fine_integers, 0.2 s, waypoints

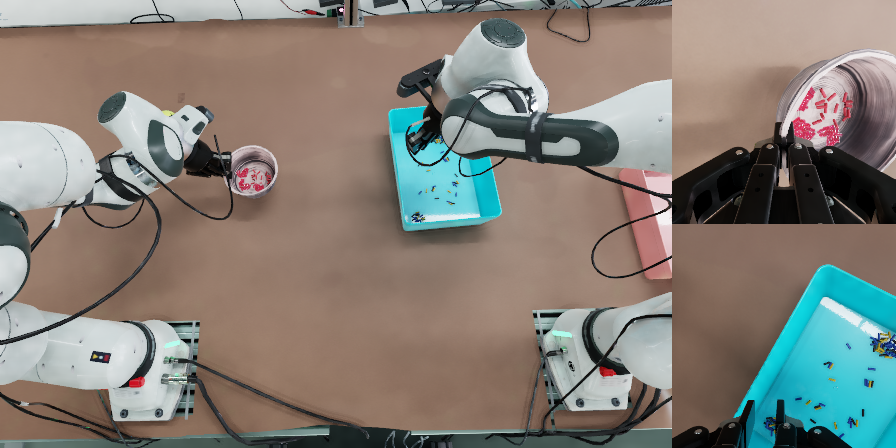R 428 -134 201, -1 20 -98, 54 -82 -18, 22. L 424 337 95, 3 -34 -94, 6 -94 34, 6. Camera -20 55 1069, 30 1 -96, -3 -100 -2
42841,-13393,20069,-28217,-8225,-640,2205,42358,33678,9548,27891,884,265,586

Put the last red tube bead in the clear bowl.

42938,-13260,20161,-28261,-8100,-600,2197,41366,39458,8362,27803,930,146,23
